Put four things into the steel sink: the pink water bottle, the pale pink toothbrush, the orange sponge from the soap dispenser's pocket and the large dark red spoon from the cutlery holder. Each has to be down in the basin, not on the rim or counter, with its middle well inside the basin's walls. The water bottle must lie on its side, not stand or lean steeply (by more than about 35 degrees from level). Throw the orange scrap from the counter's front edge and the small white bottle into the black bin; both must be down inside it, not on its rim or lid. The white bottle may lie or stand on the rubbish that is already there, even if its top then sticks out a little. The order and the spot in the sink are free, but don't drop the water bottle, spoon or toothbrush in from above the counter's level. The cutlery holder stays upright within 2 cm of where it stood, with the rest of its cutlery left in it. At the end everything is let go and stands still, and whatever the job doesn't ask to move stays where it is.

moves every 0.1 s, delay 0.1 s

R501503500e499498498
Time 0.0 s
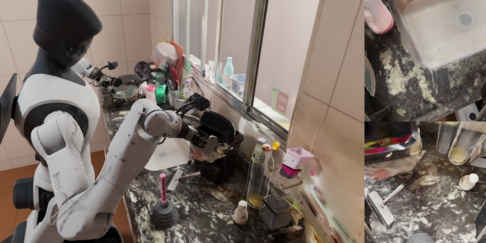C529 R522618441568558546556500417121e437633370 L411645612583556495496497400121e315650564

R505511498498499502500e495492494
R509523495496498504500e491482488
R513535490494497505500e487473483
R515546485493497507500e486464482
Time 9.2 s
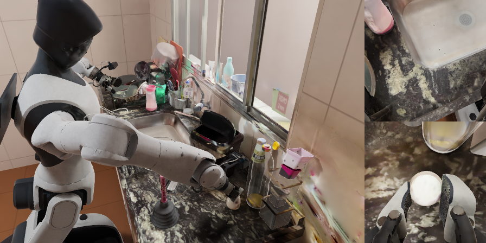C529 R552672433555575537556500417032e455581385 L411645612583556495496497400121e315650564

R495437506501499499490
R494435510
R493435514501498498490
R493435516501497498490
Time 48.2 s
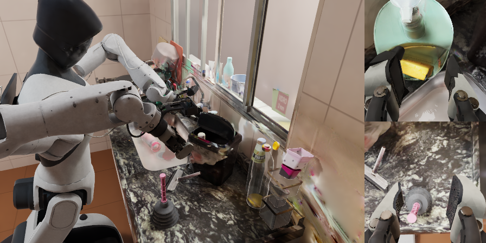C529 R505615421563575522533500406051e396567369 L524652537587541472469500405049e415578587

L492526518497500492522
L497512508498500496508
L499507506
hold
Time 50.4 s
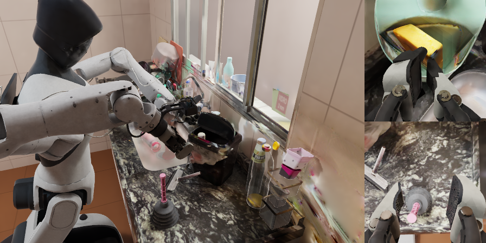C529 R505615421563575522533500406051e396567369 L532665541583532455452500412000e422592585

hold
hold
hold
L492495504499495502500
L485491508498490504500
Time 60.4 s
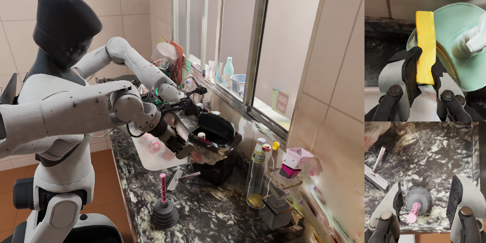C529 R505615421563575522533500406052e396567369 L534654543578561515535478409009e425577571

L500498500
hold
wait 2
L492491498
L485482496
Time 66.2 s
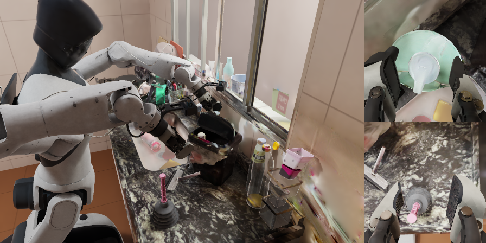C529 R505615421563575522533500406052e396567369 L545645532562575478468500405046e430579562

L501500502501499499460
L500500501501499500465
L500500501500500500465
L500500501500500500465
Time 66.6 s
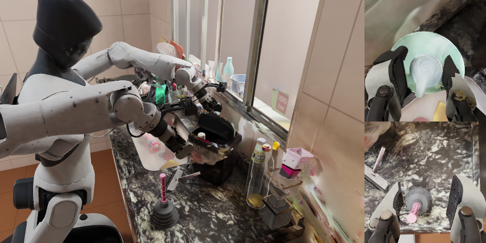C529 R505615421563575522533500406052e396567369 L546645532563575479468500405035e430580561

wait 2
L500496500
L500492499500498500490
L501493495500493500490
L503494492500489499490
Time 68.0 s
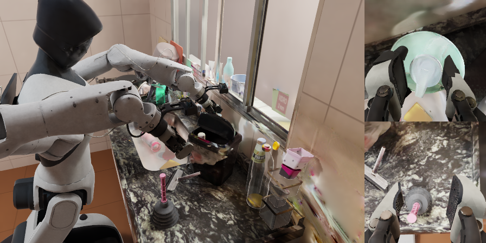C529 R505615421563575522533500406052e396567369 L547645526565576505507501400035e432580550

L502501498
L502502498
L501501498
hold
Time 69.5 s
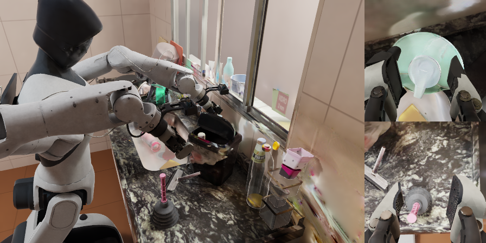C529 R505615421563575522533500406052e396567369 L547645525566575507511500401050e433581548

hold
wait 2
L491490501
L482481501
L471479504501502502469
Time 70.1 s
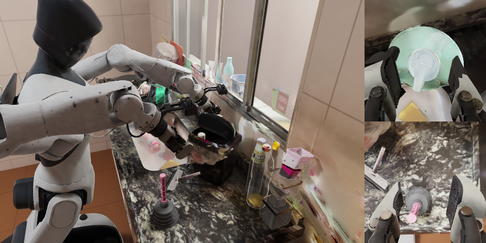C529 R505615421563575522533500406052e396567369 L545644524565575507511500401051e431578550

L464484507501504504469
L453498511502507507481
L445508514503509510500
L439513517503510512500
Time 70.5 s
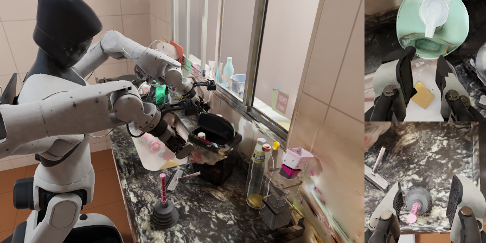C529 R505615421563575522533500406052e396567369 L528641527559580504503502400021e424566561

L438514519503509512500e473483534
L438516518503509512500e473488532
L437518515502510512500
L438520515503510512500
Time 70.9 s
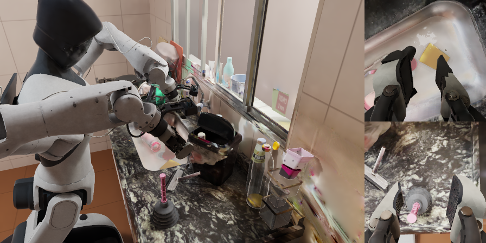C529 R505615421563575522533500406052e396567369 L502648533544590500488506401021e413560573

L439522516503509512500
L440524514503509511500
L440526514503509511500
L439529513503509511500
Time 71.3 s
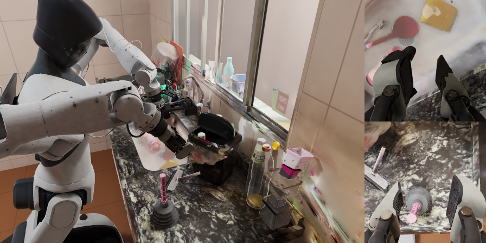C529 R505615421563575522533500406052e396567369 L477658539529596498473506404021e405557581

L440530512503508511500e487506518
L440530512503508512500e489508517
L440531511502508512500
L441531511502509511500
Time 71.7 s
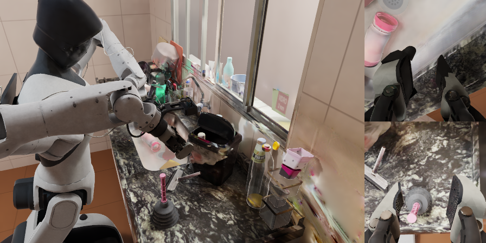C529 R505615421563575522533500406052e396567369 L453670543513599500460505409021e400558587

L442530511502509511500
L455523508502506509500
L468516506501504506500
L485508503501502503500e499506505
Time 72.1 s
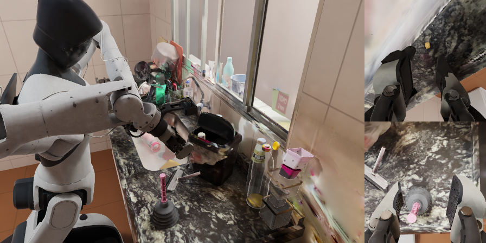C529 R505615421563575522533500406052e396567369 L433681547500600502450501414021e399560590

L494503502
hold
hold
hold
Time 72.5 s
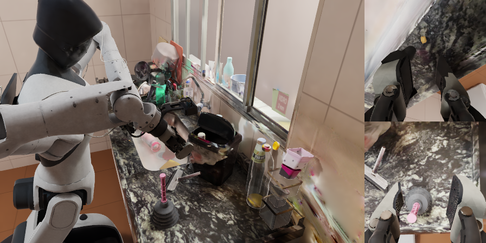C529 R505615421563575522533500406052e396567369 L430682547497600503449501414021e400562591

L503511502
L504523502
L501526502
L498522501
L498514501
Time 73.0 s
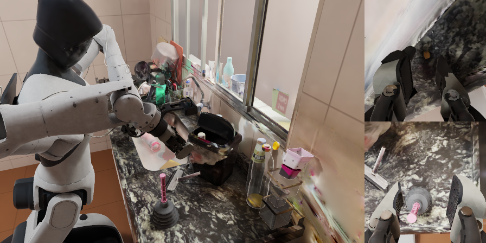C529 R505615421563575522533500406052e396567369 L431690548498600502449501414021e404566590

L498508501
L500504501
hold
hold
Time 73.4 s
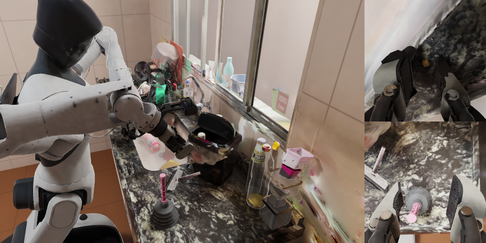C529 R505615421563575522533500406052e396567369 L430693548497600502449501414021e406568590

hold
L500500501500501500479
L500500501500501500479
L500500501500500500489
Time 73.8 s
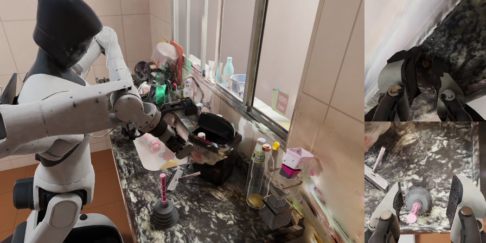C529 R505615421563575522533500406052e396567369 L430693548497600502448501414008e406568590

L500500500500500500495
L500500500500500500495
L500500500500500500495
L502489500
L504479501499500499495
L512468500498497494495
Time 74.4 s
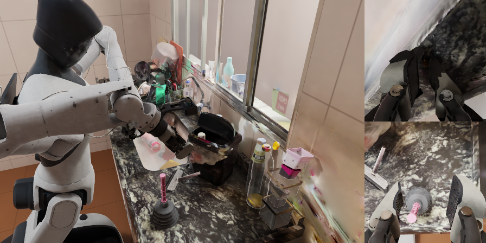C529 R505615421563575522533500406052e396567369 L431691548497600502448501414005e404567590

L518462499497495491495
L518466498497495491495
L515473498498495492495
L507486498499498495495
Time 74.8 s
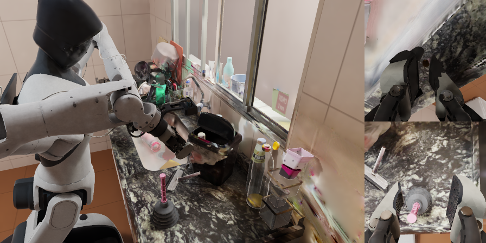C529 R505615421563575522533500406052e396567369 L437678548508600499454503411005e394561593

L502495498e495503505
Le498504504
hold
hold
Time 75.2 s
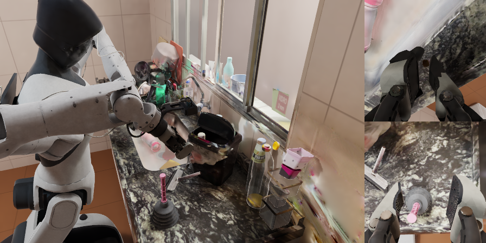C529 R505615421563575522533500406052e396567369 L439675548511599499455504411005e391561595

hold
L509490492498499497495
L519480485497498493495
L533466475495496486495
L542457467494496482495
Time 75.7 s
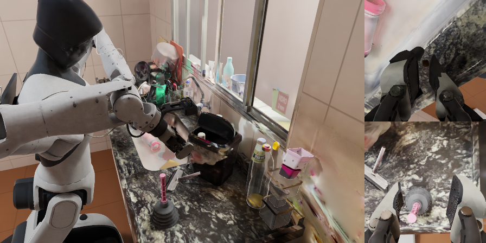C529 R505615421563575522533500406052e396567369 L443670544518598496458504409005e391560594

L545453464494496481495
L545453463494496482495
L545455462493497482495
L545458460494497482495e518501490
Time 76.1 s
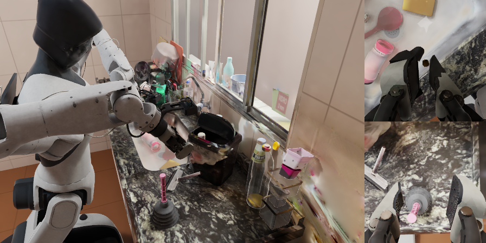C529 R505615421563575522533500406052e396567369 L462651529543589489466506406005e392558592

L543464458494496484495e527502485
L543468453494497485495
L543473451495497486495
L544477449495498486495
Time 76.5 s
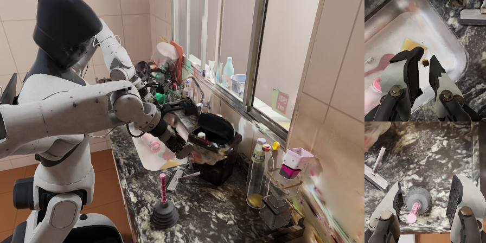C529 R505615421563575522533500406052e396567369 L480636512564575486473505404005e402558584

L543483447495498487495
L543487445495497488495e534502451
L543490443495498489495e531502444
L545489445496497488495
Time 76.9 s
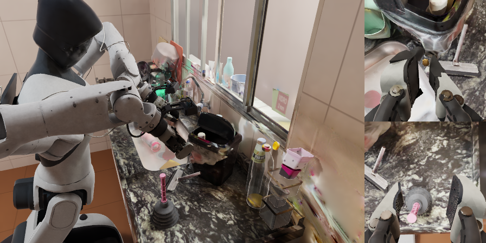C529 R505615421563575522533500406052e396567369 L498629490578560484478502402005e417561568

L545493450496497489495
L544497453496498491495e519515446
L549508472498498494495e513514453
L554517489500499496495
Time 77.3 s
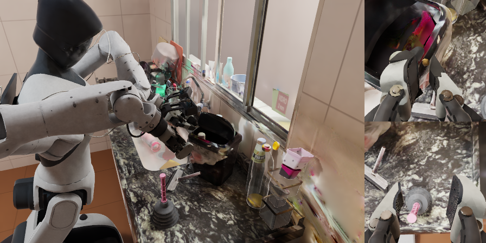C529 R505615421563575522533500406052e396567369 L517626471586548483481499402005e427567548

L546519502
L534518506
L517510504
L505504502
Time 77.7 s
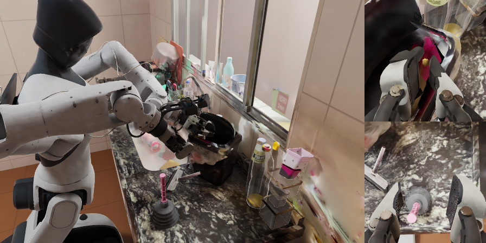C529 R505615421563575522533500406052e396567369 L533632470588545484482500402005e430574538

hold
hold
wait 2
L500500500500500500517
L500500500500500500517
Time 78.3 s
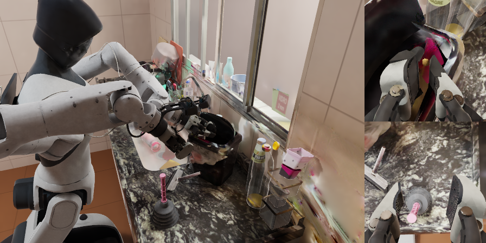C529 R505615421563575522533500406052e396567369 L534633470588545484482500402007e431575537

L500500500500500500513
hold
hold
hold
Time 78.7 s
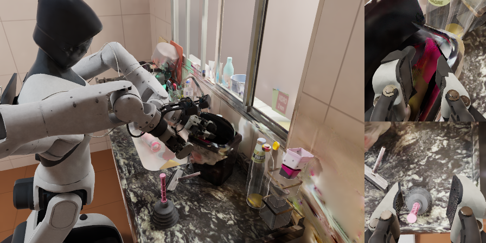C529 R505615421563575522533500406052e396567369 L534633470588545484482500402021e431575538

hold
L488492502
L476484504
L459475509
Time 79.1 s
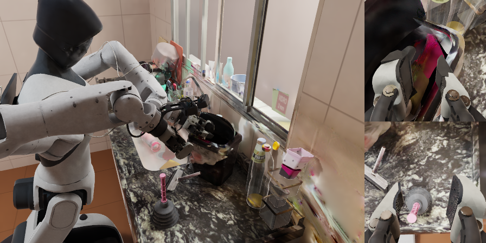C529 R505615421563575522533500406052e396567369 L531632471587546485482500402021e430573540

L447472515
L441477520
L440483523e473469534
L453490520e474472521
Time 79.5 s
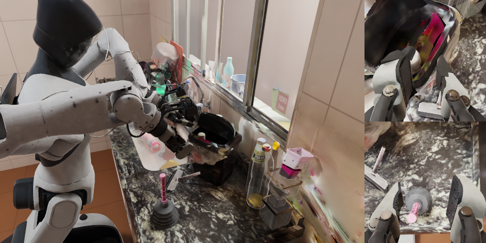C529 R505615421563575522533500406052e396567369 L510623478588546485483500402021e423563553

L467491516
L484496510
L495498502e495495500
L500498499e497496496
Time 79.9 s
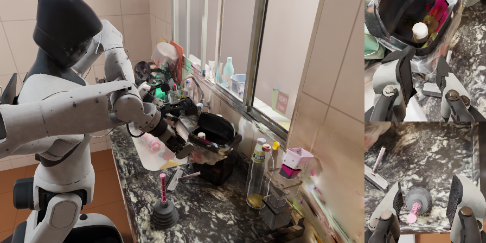C529 R505615421563575522533500406052e396567369 L498621483587546484482500402021e417556560

hold
hold
hold
hold
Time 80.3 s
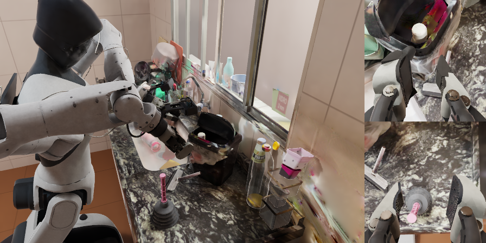C529 R505615421563575522533500406052e396567369 L498621483588546484482500402021e416555559

hold
hold
hold
hold
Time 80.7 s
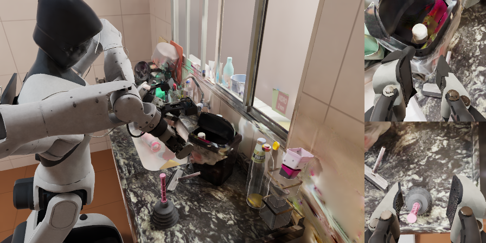C529 R505615421563575522533500406052e396567369 L498621483588545484482500402021e416555559

hold
hold
hold
hold
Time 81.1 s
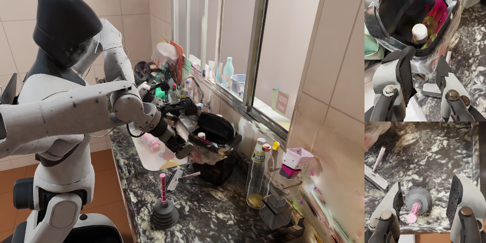C529 R505615421563575522533500406052e396567369 L498621483588545484482500402021e416555559

hold
hold
hold
hold
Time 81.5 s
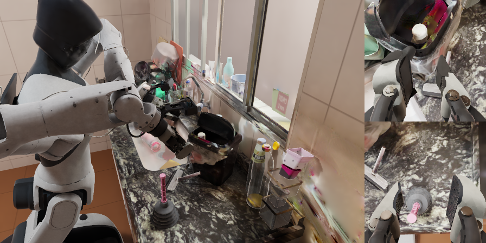C529 R505615421563575522533500406052e396567369 L498621483588545484482500402021e416555559

done
